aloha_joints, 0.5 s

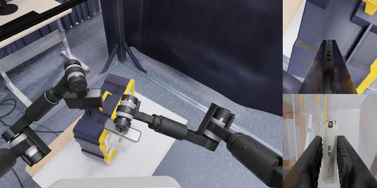R joints -35 101 26 -88 30 108 97, 426 29 283, 34 5 -94, -37 -91 -18, 15. L joints -136 -93 141 -100 -42 126 -71, 503 178 351, 1 0 -100, 2 -100 0, 0. Camera 8 -25 1102, 62 -4 -78, -4 -100 2
[-2.371, -1.617, 2.462, -1.744, -0.727, 2.196, -1.239, 0.00, -0.611, 1.762, 0.451, -1.535, 0.522, 1.892, 1.688, 0.19]

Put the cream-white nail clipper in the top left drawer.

[-2.371, -1.617, 2.462, -1.744, -0.727, 2.196, -1.239, 0.00, -0.634, 1.763, 0.412, -1.496, 0.506, 1.836, 1.694, 0.00]
